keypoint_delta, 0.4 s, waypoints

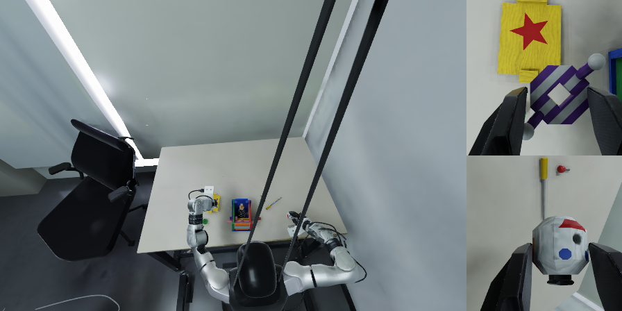R 293 958 393, -38 62 69, -37 -78 50, 36. L -131 935 458, 5 89 46, 100 -3 -4, 41. Camera 1094, -1 76 65, 100 2 0

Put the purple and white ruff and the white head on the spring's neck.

R444475514506487515486523472 L575489513522505461563503498
